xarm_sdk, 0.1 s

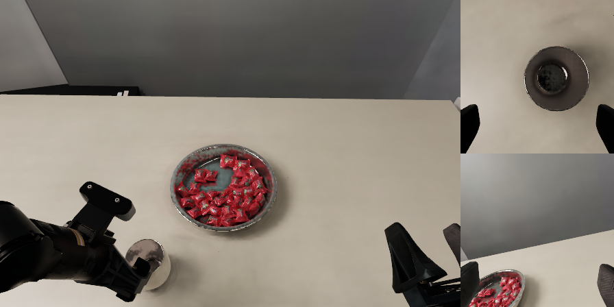R 182 -258 225, 98 19 1, 19 -92 -34, 100. L 191 170 106, 30 -14 -94, -44 -90 0, 100. Camera 2 -6 581, 66 0 -75, 1 -100 1
right.set_servo_cartesian([182.3, -257.8, 224.7, -88.3, -70.1, -80.4])
right.set_gripper_position(850)
left.set_servo_cartesian([191.1, 169.6, 105.6, -179.7, -19.3, -26.4])
left.set_gripper_position(850)

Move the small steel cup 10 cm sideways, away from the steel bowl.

left.set_servo_cartesian([191.8, 167.9, 103.8, -179.8, -19.2, -26.6])
